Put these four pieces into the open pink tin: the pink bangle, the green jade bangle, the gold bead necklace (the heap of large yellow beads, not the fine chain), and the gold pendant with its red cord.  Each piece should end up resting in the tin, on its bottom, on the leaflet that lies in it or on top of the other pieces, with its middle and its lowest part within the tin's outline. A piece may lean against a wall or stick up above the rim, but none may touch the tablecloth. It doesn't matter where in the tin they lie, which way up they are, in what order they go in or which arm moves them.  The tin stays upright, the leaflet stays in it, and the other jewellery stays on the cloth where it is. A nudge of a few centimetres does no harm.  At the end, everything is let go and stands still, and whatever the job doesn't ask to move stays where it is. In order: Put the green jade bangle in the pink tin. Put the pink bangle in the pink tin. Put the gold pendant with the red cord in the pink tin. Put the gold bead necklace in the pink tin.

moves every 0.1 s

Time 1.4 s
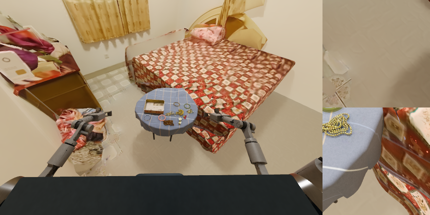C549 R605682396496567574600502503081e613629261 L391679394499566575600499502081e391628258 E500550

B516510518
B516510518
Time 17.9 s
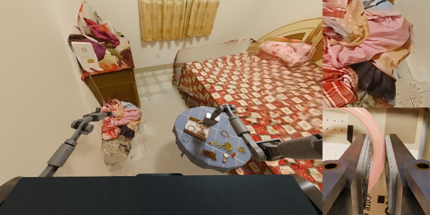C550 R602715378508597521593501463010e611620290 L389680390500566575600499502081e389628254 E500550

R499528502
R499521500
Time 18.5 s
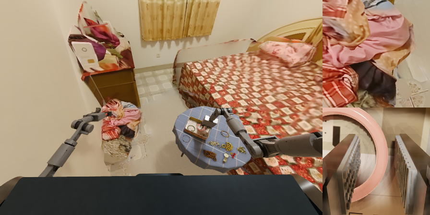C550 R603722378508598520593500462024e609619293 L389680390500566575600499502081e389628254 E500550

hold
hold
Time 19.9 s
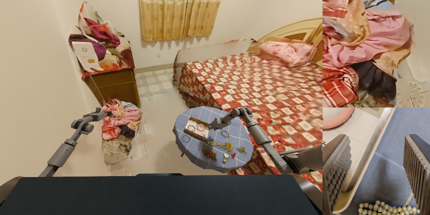C550 R610706366500598522600501497037e630620277 L389680390500566575600499502081e389628254 E500550

R541502448500477499509
R540502448500477499513
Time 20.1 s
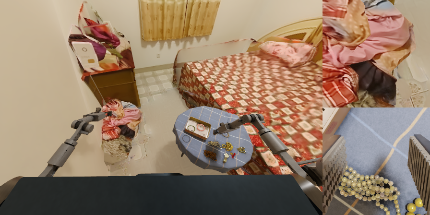C550 R620707353495598521598501519044e643616265 L389680390500566575600499502081e389628254 E500550

R541502446499478499510
R541501447499478499513
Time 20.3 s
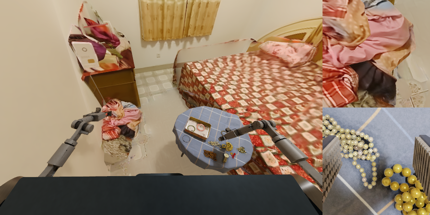C550 R627707342491598520593501536051e653611256 L389680390500566575600499502081e389628254 E500550

R541502447499478499509
R539503449500480499512e531471461
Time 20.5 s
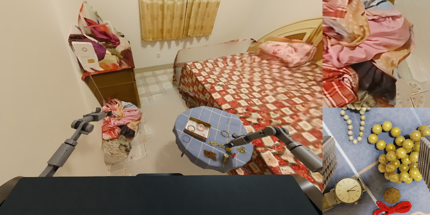C550 R635707332489598519586500551057e661605248 L389680390500566575600499502081e389628254 E500550

R539504450500482499508e525472464
R529508460499483500510
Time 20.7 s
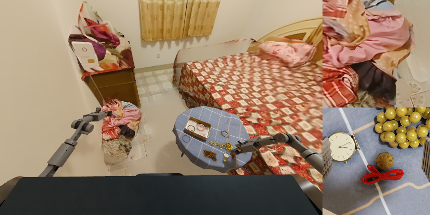C550 R642708322486597517578500562062e665600242 L389680390500566575600499502081e389628254 E500550

R521512472499484500507
R510508488499492500506
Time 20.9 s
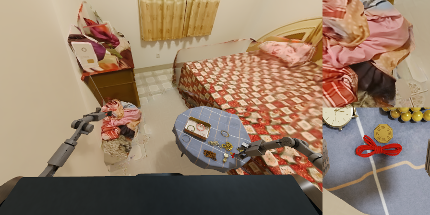C550 R646710318484598516572500570065e667597240 L389680390500566575600499502081e389628254 E500550

R503503496
hold
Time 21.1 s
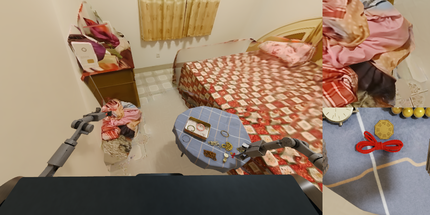C550 R646710318484598515571500570066e668597241 L389680390500566575600499502081e389628254 E500550

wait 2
R501511500496498495500
R502521499491497490500
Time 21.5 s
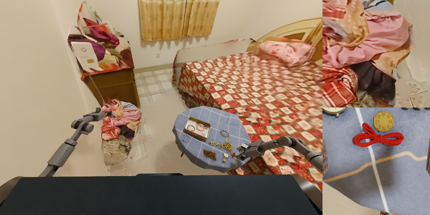C550 R648713317490599511570499571066e667598244 L389680390500566575600499502081e389628254 E500550

R499525503491497490500
R498527504492497491500
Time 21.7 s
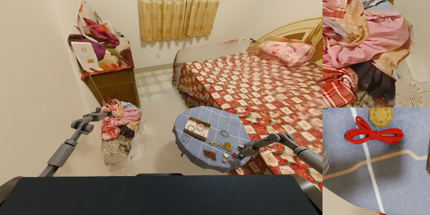C550 R648719318498600504568499573066e664602251 L389680390500566575600499502081e389628254 E500550

R498523503495498495500
R497519504
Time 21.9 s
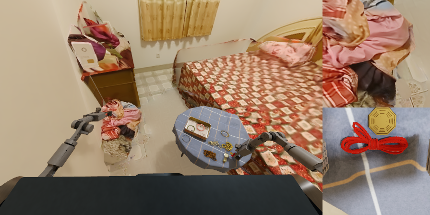C550 R648723318500600501568499574066e661605255 L389680390500566575600499502081e389628254 E500550

R499513501
R499507500
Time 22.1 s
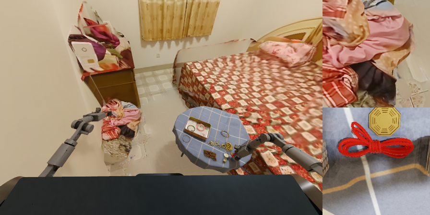C550 R648726318500600500568500573066e660606255 L389680390500566575600499502081e389628254 E500550

R500503501500500500460
R500501500500500500460
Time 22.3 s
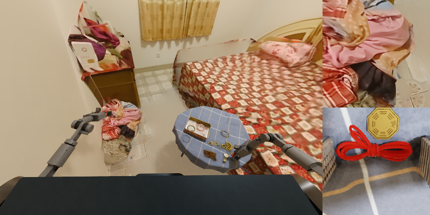C550 R648726318500600500568500573053e659606256 L389680390500566575600499502081e389628254 E500550

R500500500500500500460
R500500500500500500460
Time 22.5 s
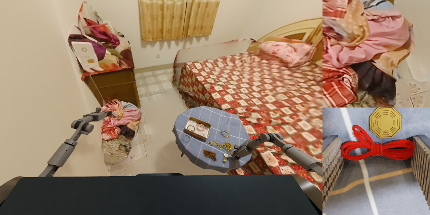C550 R648726318500600500568500573048e659606256 L389680390500566575600499502081e389628254 E500550

R500500500500500500460
R500501500500500500460
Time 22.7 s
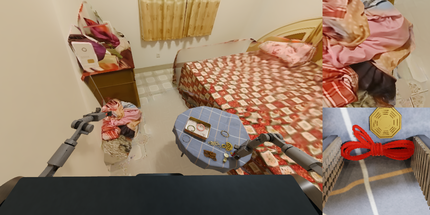C550 R648726318500600500568500573048e659606256 L389680390500566575600499502081e389628254 E500550

hold
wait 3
R500487500500501500490
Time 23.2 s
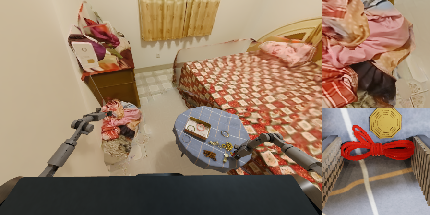C550 R647726318500600500568500573048e660606255 L389680390500566575600499502081e389628254 E500550

R500474500501502500490
R495459504502508501490
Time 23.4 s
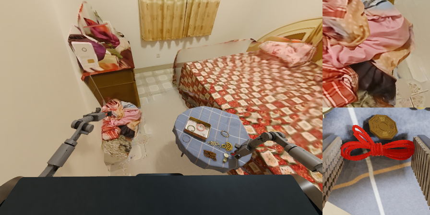C550 R646719318499600501571499571048e662604254 L389680390500566575600499502081e389628254 E500550

R489448509502514501490
R476457522503516501490
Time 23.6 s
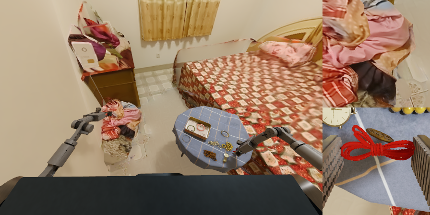C550 R643709321499600503579499562048e664602253 L389680390500566575600499502081e389628254 E500550

R464470531504516501490
R455485538504514501490
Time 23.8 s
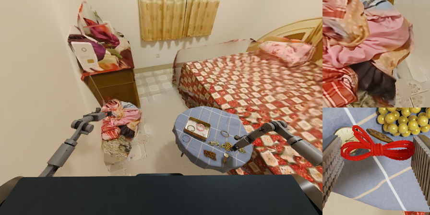C550 R636703327499600505586498552048e661604257 L389680390500566575600499502081e389628254 E500550

R451495541503513501490
R448499542503513502490
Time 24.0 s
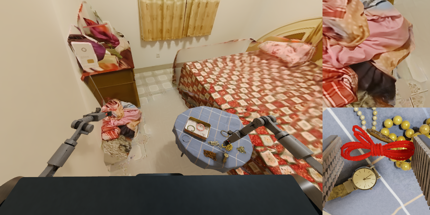C550 R626702336500600508590497543048e654609263 L389680390500566575600499502081e389628254 E500550

R448499542503513502490
R448499541503513502490
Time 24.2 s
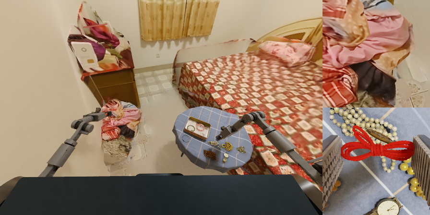C550 R615702344499599510594497533048e646614270 L389680390500566575600499502081e389628254 E500550

R448499541503512502490
R448499540503512501490
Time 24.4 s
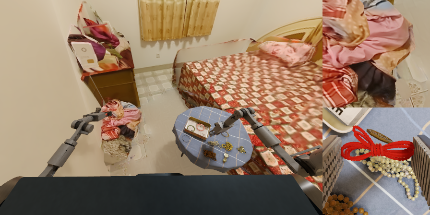C550 R605702353500599512597497524048e636617277 L389680390500566575600499502081e389628254 E500550

R448499540502513501490
R447499540502513502490
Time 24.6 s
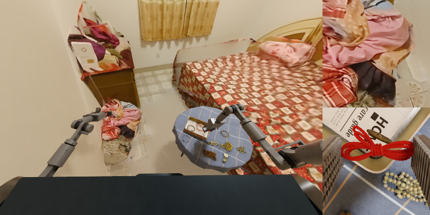C550 R595702361501599513599498514048e626619284 L389680390500566575600499502081e389628254 E500550

R448499541503512502490
R451506538503513502490
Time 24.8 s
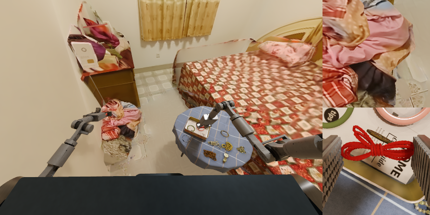C550 R585703369501599515600498504048e616619290 L389680390500566575600499502081e388628254 E500550

R454512535503514502490
R470523521502512501490
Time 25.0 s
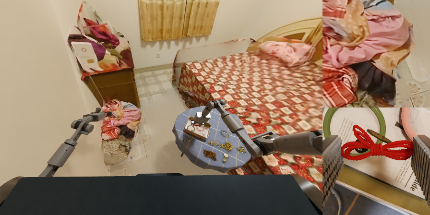C550 R577706376501598518600500494048e606619294 L389680390499566575600499502081e388628254 E500550

R484531509501509501490
R494529501500504501490
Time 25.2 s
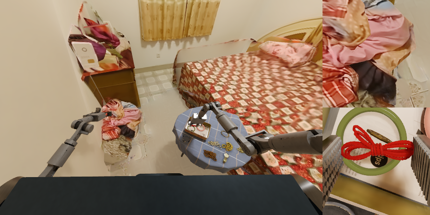C550 R574713376502598518599500488048e602618295 L389680390500566575600499502081e388628254 E500550

R497522499
R499512499500500500514
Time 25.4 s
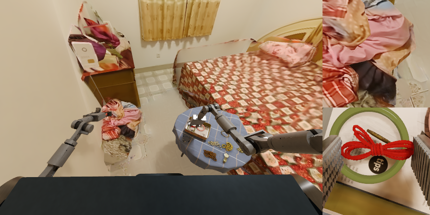C550 R575716377502598518599500488048e601618296 L389680390500566575600499502081e388628254 E500550

R500503499500500500512
R500500500500500500512
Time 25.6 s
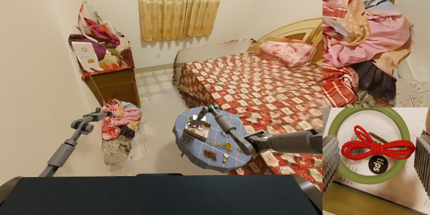C550 R575717376502598518599500488054e601618296 L389680390500566575600499502081e388628254 E500550

R500501499500500500507
hold
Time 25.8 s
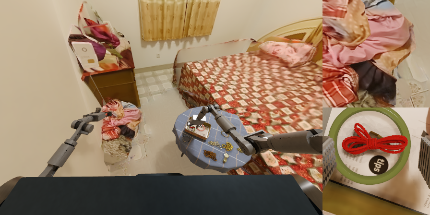C550 R574717377502598518599500488057e601618296 L389680390500566575600499502081e388628254 E500550

hold
hold
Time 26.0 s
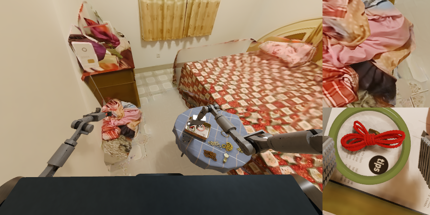C550 R574717377502598518599500488057e601618296 L389680390500566575600499502081e388628254 E500550

hold
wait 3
R500486500
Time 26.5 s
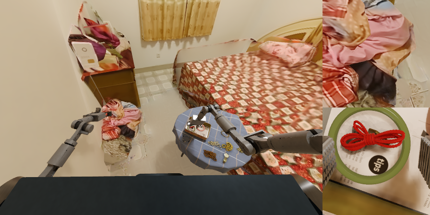C550 R574716376502598518599500488057e601618296 L389680390500566575600499502081e388628254 E500550

R500472500500501500500
R515470493501508500505
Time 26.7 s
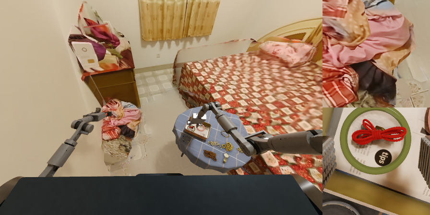C550 R574710376502598518599501486057e602619294 L389680390499566575600499502081e388628254 E500550

R531472484501513499505
R546486474500513499507
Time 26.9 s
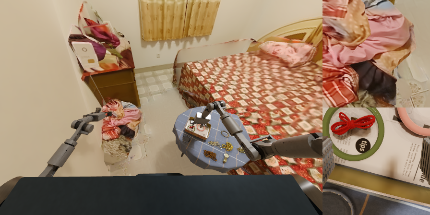C550 R581704372504598518597501476060e607621289 L389680390500566575600499502081e388628254 E500550

R553497471501513500505
R557502467500513499507
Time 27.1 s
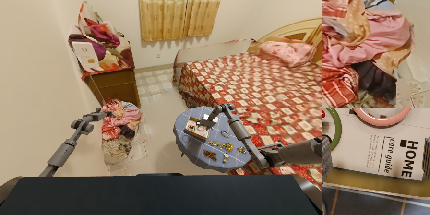C550 R593704365506598518594501467062e613623282 L389680390500566575600499502081e389628254 E500550

R557501467500513499506
R557501467501513499507
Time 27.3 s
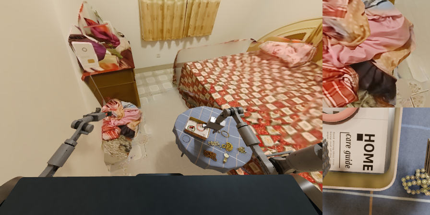C550 R605704359508598518591500458065e619624274 L389680390500566575600499502081e389628254 E500550

R557501466501513499505
R557501466500513500507
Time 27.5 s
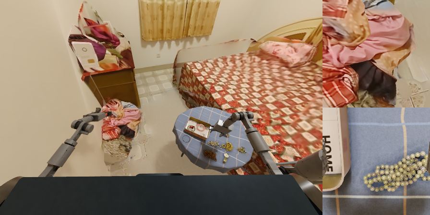C550 R616705352510598518586501449067e624625267 L389680390500566575600499502081e389628254 E500550

R557501467500513500506
R556501468500512499507
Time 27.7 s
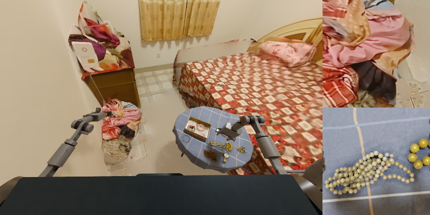C550 R628705346511598516581500441070e629624260 L389680390500566575600499502081e389628254 E500550

R554502468500511499505
R542506475500510499506
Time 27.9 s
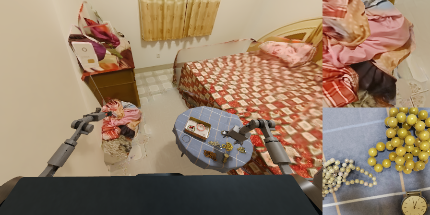C550 R639705340513598515576500435072e632623254 L389680390500566575600499502081e389628254 E500550

R530509481500510499500
R514506491500506500500
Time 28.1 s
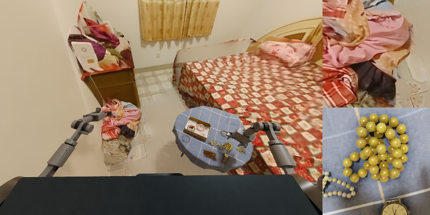C550 R644706338515598515573500431074e633623252 L389680390500566575600499502081e389628254 E500550

R503502497
hold
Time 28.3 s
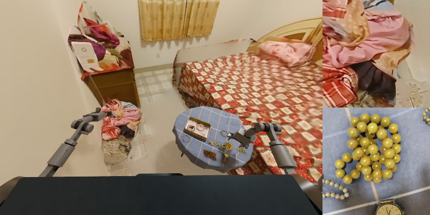C550 R645707336515598514571499430074e633623251 L389680390500566575600499502081e389628254 E500550

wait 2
R501512502
R501524504499500502500
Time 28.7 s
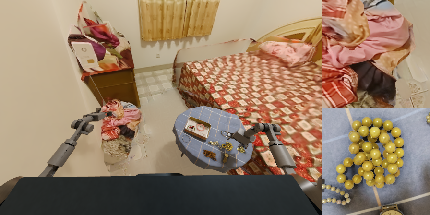C550 R646710337514598515571500430074e633623252 L389680390500566575600499502081e389628254 E500550

R500529502498501503500
R500528502
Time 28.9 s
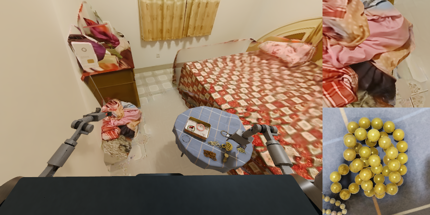C550 R646715338513598513571500429074e632623254 L389680390500566575600499502081e389628254 E500550

R499525501
R499523500
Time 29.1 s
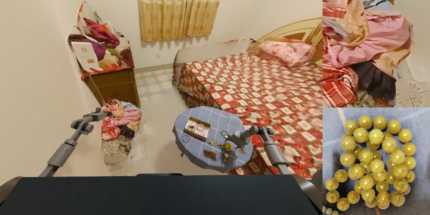C550 R646721338513598513570501429074e631624256 L389680390500566575600499502081e389628254 E500550

R500515500
R499508500
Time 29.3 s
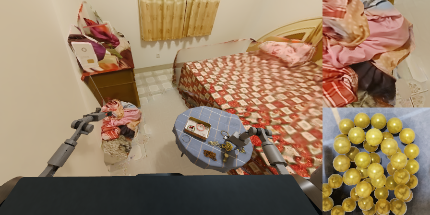C550 R646724338512598513570501429074e630624256 L389680390500566575600499502081e389628254 E500550

R500504500500500500460
R500502500500500500460
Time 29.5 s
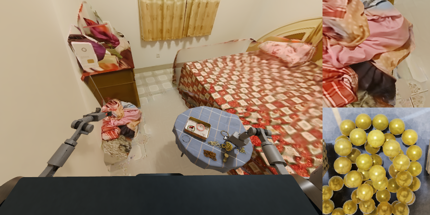C550 R646724338512598513570501429066e630624257 L389680390500566575600499502081e389628254 E500550

R500500500500500500460
R499499499500500500460
